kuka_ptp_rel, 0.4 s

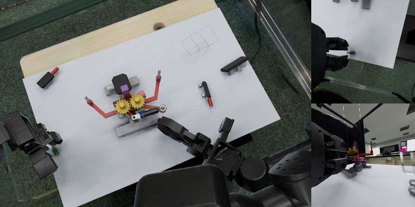R joints -26 -64 100 -137 -131 -49 36, 314 -65 105, 82 58 4, -1 8 -100, 27. L joints -78 65 -88 -98 -21 -42 -74, 398 298 33, -1 0 -100, -21 98 0, 20. Camera 131 40 1046, 25 -12 -96, -39 -92 1

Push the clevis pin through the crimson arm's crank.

R: GRIP(27.9)
L: PTP_REL {A1 0.99, A2 -0.51, A3 -0.37, A4 0.79, A5 -1.67, A6 0.18, A7 1.62}
L: GRIP(20.0)
